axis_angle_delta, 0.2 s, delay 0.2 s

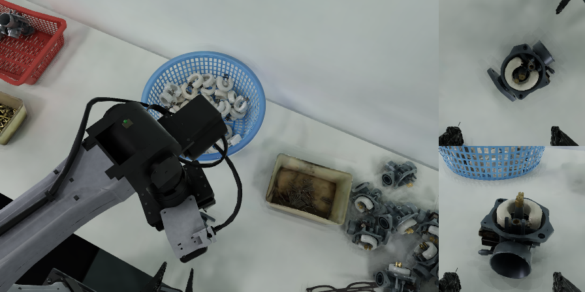R 148 87 74, 95 21 -25, 22 -98 0, 53. L 243 99 198, -6 -21 -97, -78 62 -9, 50. Camera 160 -5 770, 34 18 -92, 44 -90 -1

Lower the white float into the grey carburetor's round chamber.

right position: -0.1 -0.2 1.3; rotation: 0.23 -0.80 -0.56 2.3; gripper: 5.4
left position: 0.0 0.0 0.0; rotation: 0.08 0.25 0.97 0.3; gripper: 4.9
